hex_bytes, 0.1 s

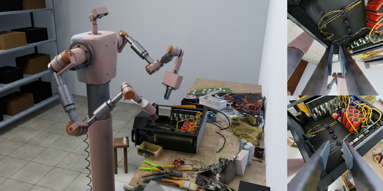R 65 700 1565, 56 75 36, 56 -1 -83, 26. L 145 643 1729, -31 93 -21, 56 0 -83, 11. Camera 879, 0 34 94, 100 0 0

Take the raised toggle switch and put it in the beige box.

9F269D8217FD90D81BAA9800800800800800800E5F
